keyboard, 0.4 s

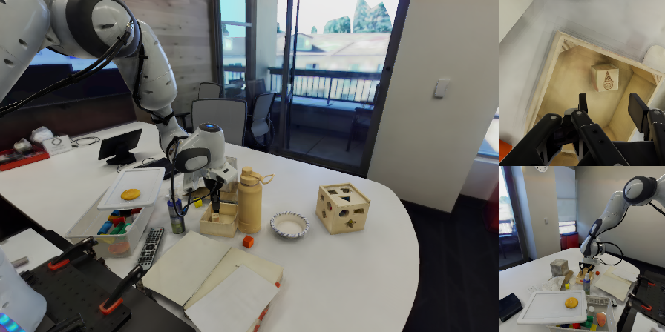R -135 551 781, -5 98 18, -17 -18 97, 46. Camera 643, 0 44 90, 100 1 0

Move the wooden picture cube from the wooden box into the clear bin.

> a1 r1
